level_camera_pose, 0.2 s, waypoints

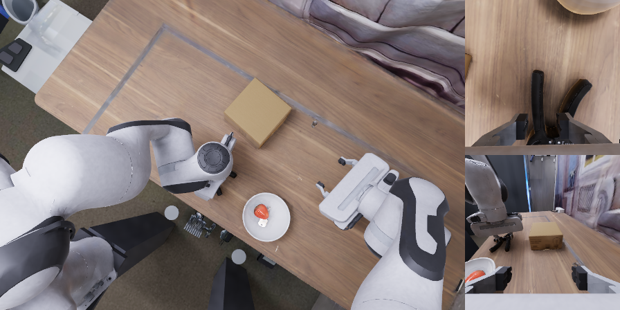R 272 790 55, -61 54 58, 69 0 72, 77. L -40 916 79, -1 100 0, -43 0 -90, 35. Camera 961, 1 99 13, 100 -1 0
R568697264439554558569500572077 L490729270499600500457500410035

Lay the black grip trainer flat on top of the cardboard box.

R568697264439554558569500572078 L492734271500600500458499409034
